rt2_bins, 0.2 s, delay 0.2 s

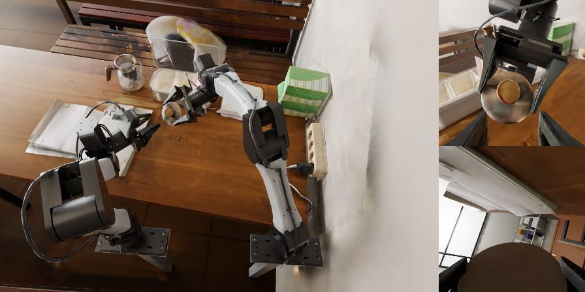R 383 154 140, -25 82 -52, -84 -45 -32, 76. L 321 204 171, 72 -69 -8, -69 -71 -9, 44. Camera -148 -18 823, 52 1 -86, 6 -100 3

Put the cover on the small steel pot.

0 128 128 127 127 129 128 67 128 128 128 128 128 128 139
